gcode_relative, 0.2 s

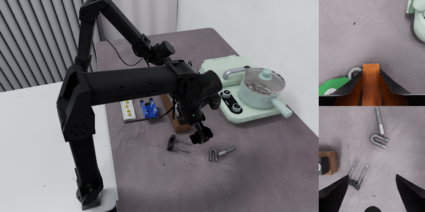R 358 -242 139, 26 -1 -97, -1 -100 1, 73. L 458 234 33, 71 25 -66, 32 -95 -2, 26. Camera 136 -619 687, 19 68 -71, 96 -27 -1

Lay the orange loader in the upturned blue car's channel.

T1 G91 G1 X0.0 Y0.0 Z0.0 A0.0 B0.0 C0.0 S71.6
T2 G91 G1 X-0.8 Y0.3 Z6.6 A0.0 B-0.1 C-0.1 S14.1
